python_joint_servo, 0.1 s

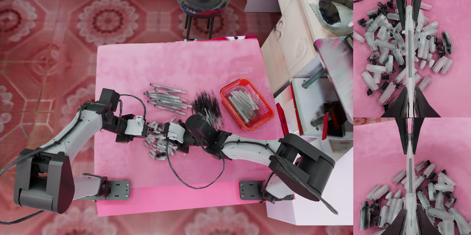R joints 55 98 40 21 -22 -16, 190 71 69, 12 82 -56, 99 -14 2, 9. L joints -10 84 44 -49 39 87, 202 166 74, -9 -63 -77, -99 13 1, 8. Camera 0 40 862, 33 -1 -94, 0 -100 1
right.servo_j([0.965, 1.715, 0.694, 0.373, -0.377, -0.288])
right.gripper.move(0.009)
left.servo_j([-0.168, 1.470, 0.776, -0.859, 0.689, 1.520])
left.gripper.move(0.008)

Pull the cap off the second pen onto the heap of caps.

right.servo_j([0.912, 1.636, 0.598, 0.339, -0.425, -0.331])
right.gripper.move(0.000)
left.servo_j([-0.171, 1.469, 0.780, -0.856, 0.651, 1.517])
left.gripper.move(0.000)
